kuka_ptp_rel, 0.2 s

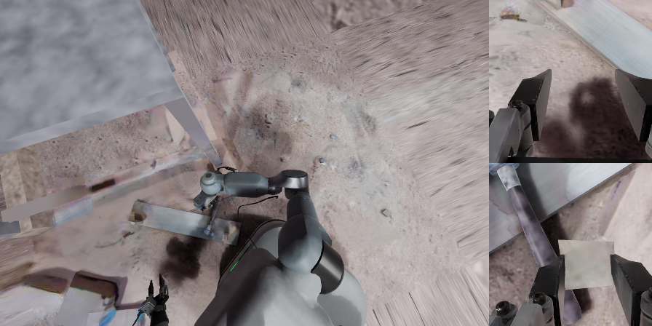R joints -48 59 -12 92 -25 -29 -66, 355 -64 131, 0 39 -92, 100 0 0, 32. L joints 105 -5 4 -114 -58 -30 -24, 290 331 232, 77 -22 -59, -25 -97 2, 47. Camera 181 -208 1170, 15 -17 -97, -77 -64 -1

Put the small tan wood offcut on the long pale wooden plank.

R: PTP_REL {A1 4.26, A2 7.27, A3 -4.99, A4 -6.84, A5 -3.17, A6 1.32, A7 0.06}
R: GRIP(0.0)
L: GRIP(45.8)
